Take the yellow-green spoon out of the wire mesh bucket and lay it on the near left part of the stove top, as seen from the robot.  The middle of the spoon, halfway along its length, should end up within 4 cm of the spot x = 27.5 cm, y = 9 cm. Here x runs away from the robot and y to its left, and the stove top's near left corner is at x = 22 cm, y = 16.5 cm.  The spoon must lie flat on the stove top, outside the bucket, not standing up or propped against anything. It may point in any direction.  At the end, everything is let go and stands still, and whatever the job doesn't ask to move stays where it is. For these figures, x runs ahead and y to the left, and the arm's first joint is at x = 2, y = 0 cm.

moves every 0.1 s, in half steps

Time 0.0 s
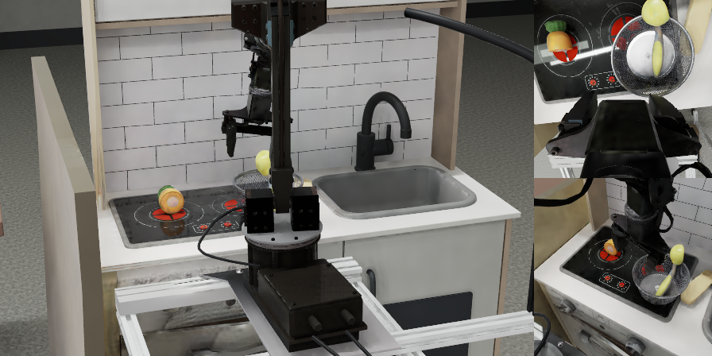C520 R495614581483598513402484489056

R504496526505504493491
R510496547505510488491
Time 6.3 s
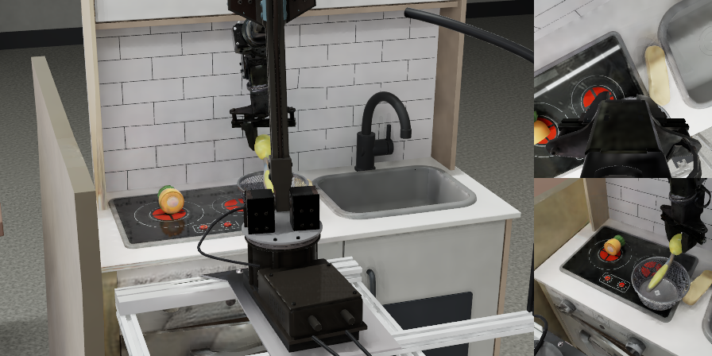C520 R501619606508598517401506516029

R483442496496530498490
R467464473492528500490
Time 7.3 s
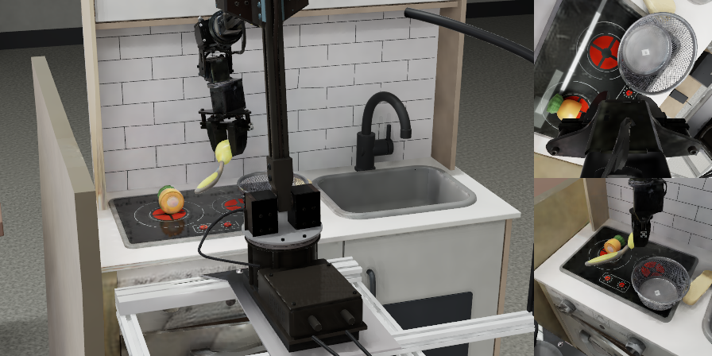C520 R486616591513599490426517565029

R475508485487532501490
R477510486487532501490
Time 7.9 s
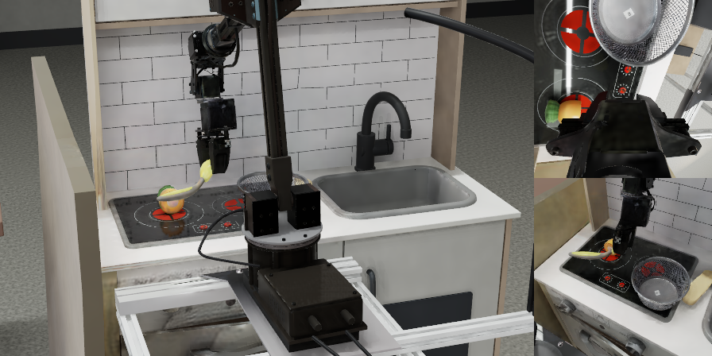C520 R480622586507596471454528584029

R482528483487530501490
R482530489491524502490
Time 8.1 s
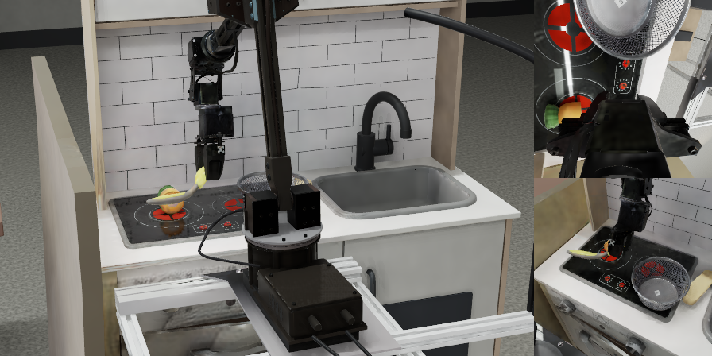C520 R479624585504595468460531586029

R486528491493520501490
R490516495497512500490
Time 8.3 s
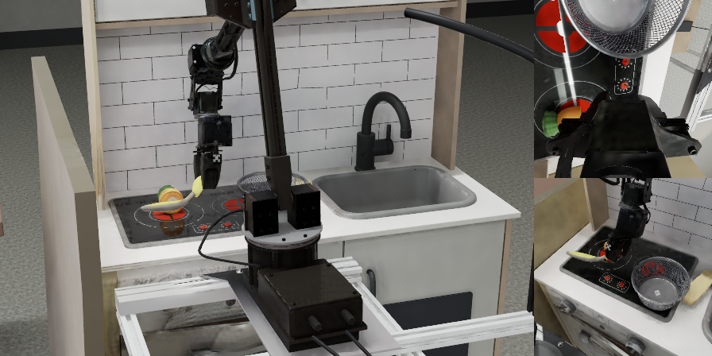C520 R478627584502594465467534588029

R493512498499506501490
R494514500499506501490
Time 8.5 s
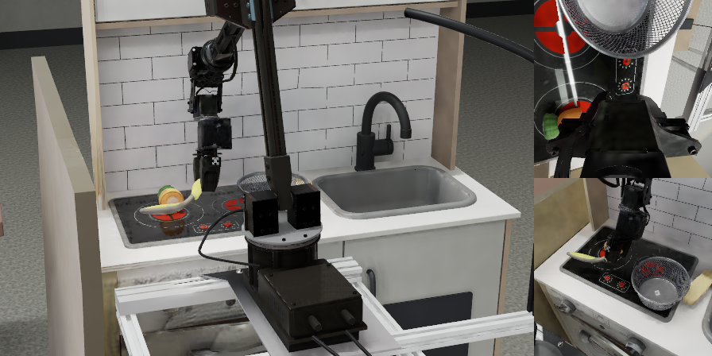C520 R477628584501593464468534589029

R494516500
R494516500499504501490
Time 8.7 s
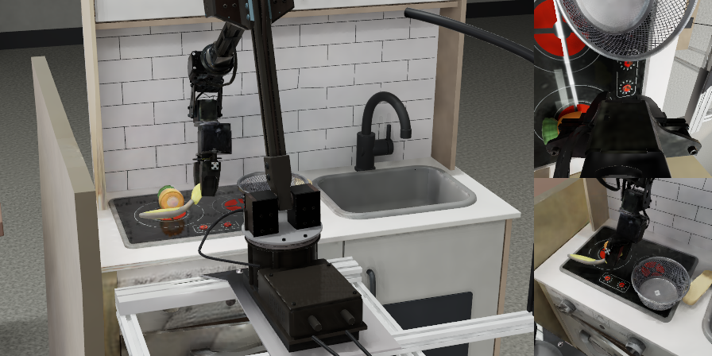C520 R477630584501593464469535589029

R493514498499506501490
R495514497499506501490
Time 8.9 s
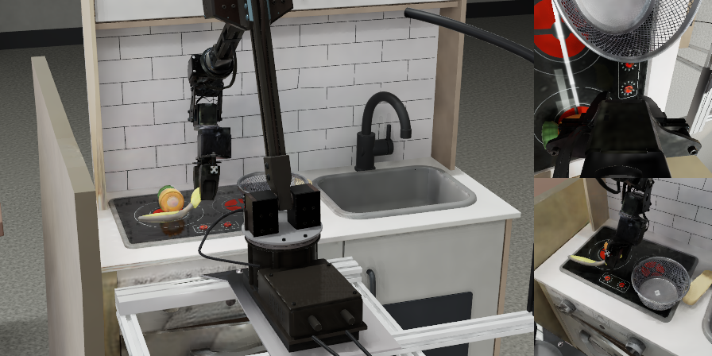C520 R477631583500593463471535589029

R496510498
R496504498
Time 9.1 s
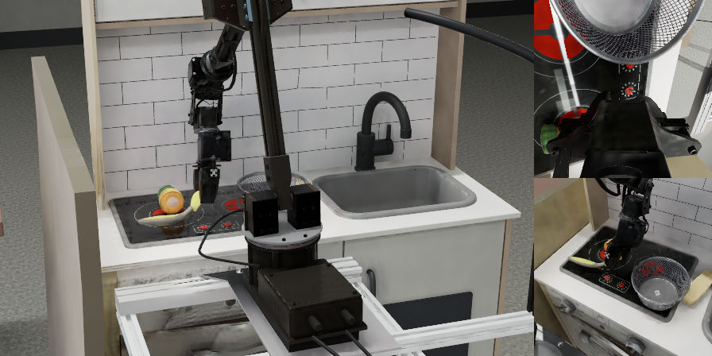C520 R477632583500593463471535589029

R497500500
R496500501
R496500501
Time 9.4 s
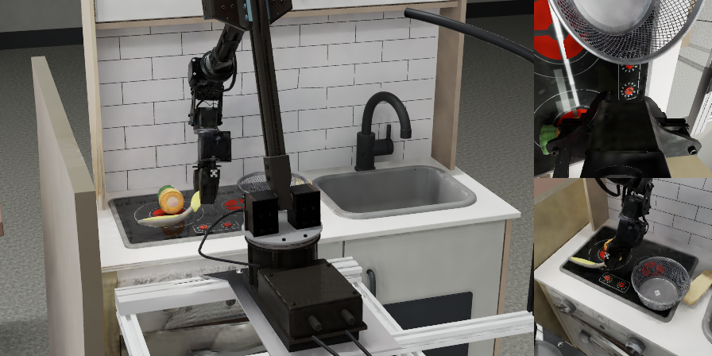C520 R477632583500593463471536589029

R496500501
R496498501
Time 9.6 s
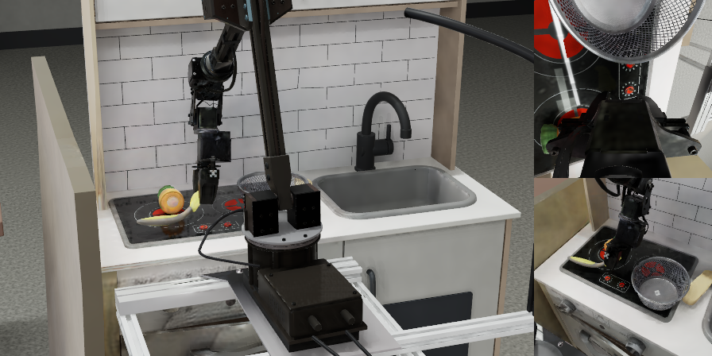C520 R477632583500593463471535589029

hold
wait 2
R499506501
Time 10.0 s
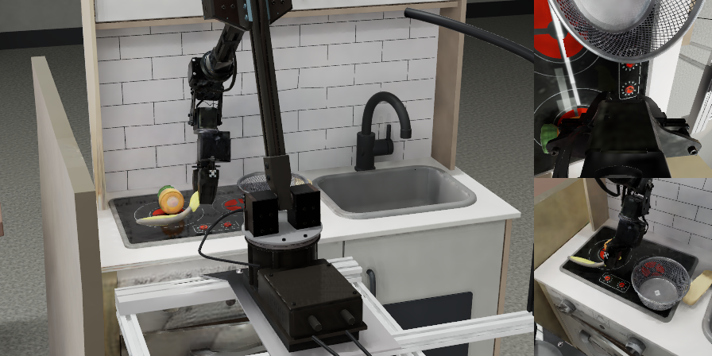C520 R476633583499593463472535589029

R500512500
R500516500500496500490
